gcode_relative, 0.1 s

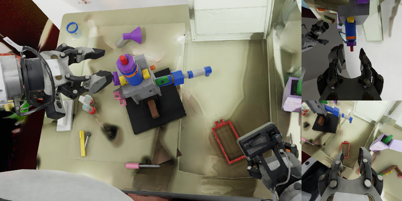R 266 -250 136, 73 43 -53, 53 -85 5, 43. L 352 41 316, 36 -78 -52, 92 39 5, 44. Camera 105 -205 847, 31 25 -92, 11 -97 -23

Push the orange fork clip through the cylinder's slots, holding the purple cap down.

T1 G91 G1 X-3.8 Y-7.9 Z-7.5 A-0.5 B1.1 C-2.5 S43.2
T2 G91 G1 X0.0 Y0.0 Z0.0 A0.0 B0.0 C0.0 S45.1
